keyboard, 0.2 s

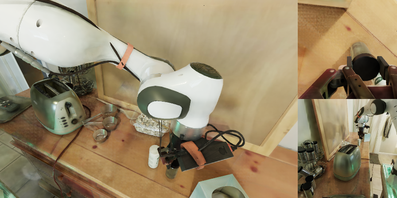R 117 456 273, -1 100 -1, -96 -1 -30, 45. Camera 544, 4 58 81, 100 -6 0

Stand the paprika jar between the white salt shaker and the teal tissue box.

> f4 s1 x40
